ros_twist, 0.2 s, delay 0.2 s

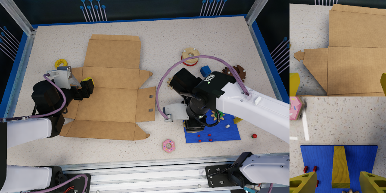R 186 -157 81, 1 0 -100, 100 2 1, 49. L 378 262 82, 90 -23 -37, -19 -97 14, 93. Camera -1 6 696, 42 -1 -91, -5 -100 -1

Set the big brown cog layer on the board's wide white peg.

right_twist: {linear: {x: 0.001, y: -0.002, z: -0.002}, angular: {x: 0.00, y: 0.00, z: 0.00}}
right_gripper: {position: 0.048}
left_twist: {linear: {x: 0.000, y: 0.000, z: 0.000}, angular: {x: 0.00, y: 0.00, z: 0.00}}
left_gripper: {position: 0.093}
